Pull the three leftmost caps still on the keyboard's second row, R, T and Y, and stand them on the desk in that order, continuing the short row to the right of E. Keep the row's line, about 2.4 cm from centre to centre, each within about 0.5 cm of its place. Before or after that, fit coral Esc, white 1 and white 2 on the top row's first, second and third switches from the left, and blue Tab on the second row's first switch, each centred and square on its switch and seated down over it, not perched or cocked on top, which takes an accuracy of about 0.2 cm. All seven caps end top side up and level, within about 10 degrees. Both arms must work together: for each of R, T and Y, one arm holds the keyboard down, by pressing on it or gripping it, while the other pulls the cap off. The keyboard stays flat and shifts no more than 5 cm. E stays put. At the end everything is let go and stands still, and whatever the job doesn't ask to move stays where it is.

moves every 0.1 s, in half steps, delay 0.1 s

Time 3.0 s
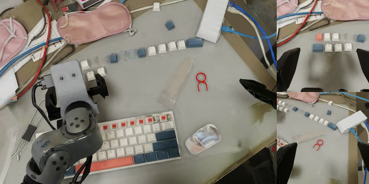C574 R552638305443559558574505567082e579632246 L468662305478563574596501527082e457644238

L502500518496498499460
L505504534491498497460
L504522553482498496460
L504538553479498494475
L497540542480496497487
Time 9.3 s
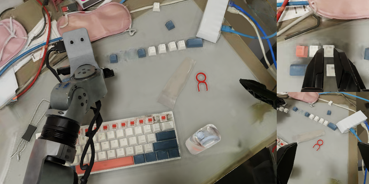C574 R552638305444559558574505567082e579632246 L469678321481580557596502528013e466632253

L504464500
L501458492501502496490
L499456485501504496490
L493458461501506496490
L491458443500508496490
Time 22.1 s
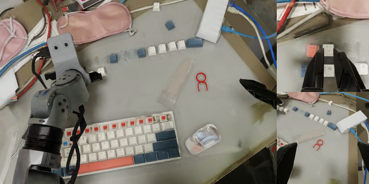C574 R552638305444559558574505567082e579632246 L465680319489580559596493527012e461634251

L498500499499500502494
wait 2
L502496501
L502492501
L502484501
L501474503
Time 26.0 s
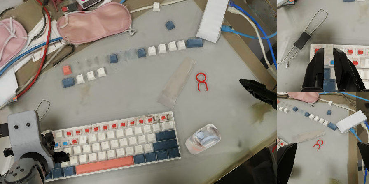C574 R552638305444559558574505567082e579632246 L454671278495581559598493517012e446645215

L502510501
L502510501
L504508501
L504506501
L504504501
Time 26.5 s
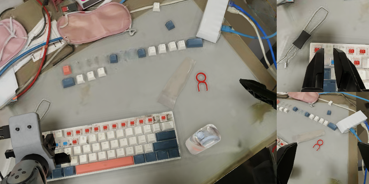C574 R552638305444559558574505567082e579632246 L454672278495580560598493518012e447646214

L504504500
L504502500
L504502500
L504502500
hold
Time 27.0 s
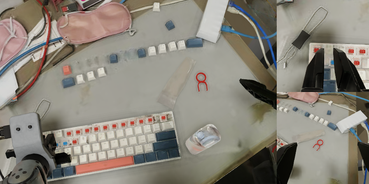C574 R552638305444559558574505567082e579632246 L455673278495580560598493517012e447646214

hold
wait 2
L498504499
L496508500
L496510500
L497510501
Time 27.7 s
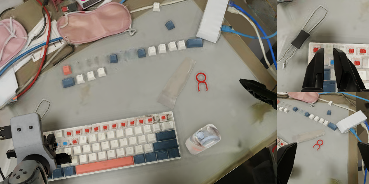C574 R552638305444559558574505567082e579632246 L454674278495580560598493517012e447646214

L498508499
hold
hold
hold
hold
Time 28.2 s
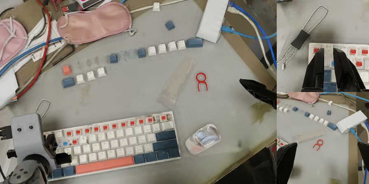C574 R552638305444559558574505567082e579632246 L454674278495580560598493517012e447646213

hold
L498502499500500500514
L498502499500500500506
L498500499
L500496500
L502490501
L502486501
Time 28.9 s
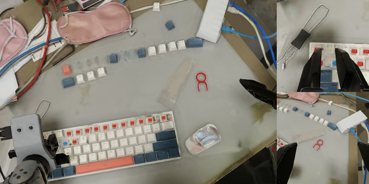C574 R552638305444559558574505567082e579632246 L454675278494580559598494517018e447646213

L503480503
L503476503
L502472505511500500500
L502470505516500502500
L499466515514498503506
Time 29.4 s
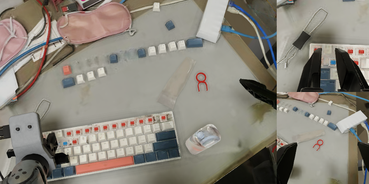C574 R552638305444559558574505567082e579632246 L455671278495578562598493517018e447645216

L499460527508496501506
L505462551501496498500
L513472564497496497500
L512488549495498496500
L511502547492498497500
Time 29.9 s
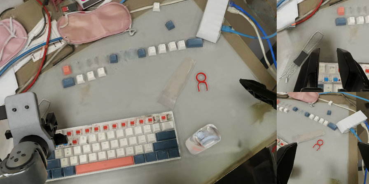C574 R552638305444559558574505567082e579632246 L455663289492576565598494519024e447643225

L511504562494498498500
L511502581496496499500
L503508550496496500500
L501518549496496500500
L506522560497496501500
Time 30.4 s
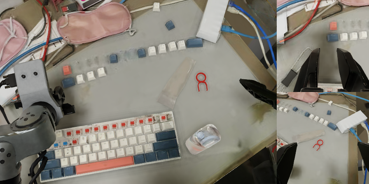C574 R552638305444559558574505567082e579632246 L458665301493578562598492520024e449640237

L506520570
L501518549
L499520538499496502500
L503520533
L503518533
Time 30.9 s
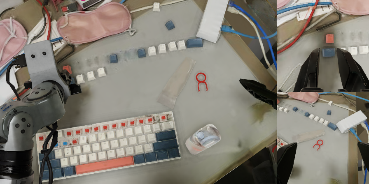C574 R552638305444559558574505567082e579632246 L459670311492580560597493523024e453636244

L500512528501498503500
L501506526
L501500520
L501502515
L501502513502500501500
